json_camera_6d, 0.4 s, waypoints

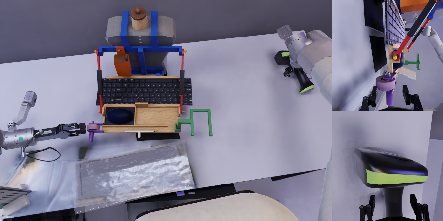R 546 -166 948, 48 12 87, 83 -37 -41, 69. L -288 62 771, 92 -13 38, 31 -37 -88, 51. Camera 848, 0 -39 -92
{"right": {"position": [0.546, -0.166, 0.948], "rotation": [-0.268, -0.922, 0.278, 0.834, -0.366, -0.412], "gripper": 0.069}, "left": {"position": [-0.288, 0.062, 0.771], "rotation": [-0.255, -0.921, 0.293, 0.309, -0.365, -0.878], "gripper": 0.051}}

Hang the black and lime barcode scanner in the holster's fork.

{"right": {"position": [0.549, -0.163, 0.951], "rotation": [-0.267, -0.918, 0.292, 0.831, -0.373, -0.412], "gripper": 0.010}, "left": {"position": [-0.288, 0.062, 0.771], "rotation": [-0.255, -0.921, 0.294, 0.309, -0.366, -0.878], "gripper": 0.051}}
